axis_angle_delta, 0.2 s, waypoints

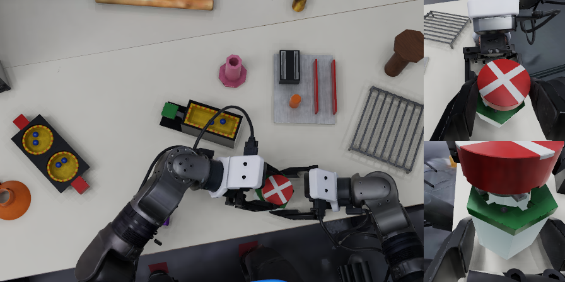R 216 -107 26, 21 92 -34, 98 -22 0, 56. L 215 -96 88, -29 -85 -45, -95 31 2, 50. Camera 77 36 958, 26 -5 -96, -20 -98 0

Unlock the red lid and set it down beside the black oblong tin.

right position: -0.1 0.0 0.0; rotation: -0.85 0.50 -0.15 0.3; gripper: 4.0
left position: 0.4 -0.1 0.5; rotation: -0.63 -0.74 0.23 1.1; gripper: 3.5
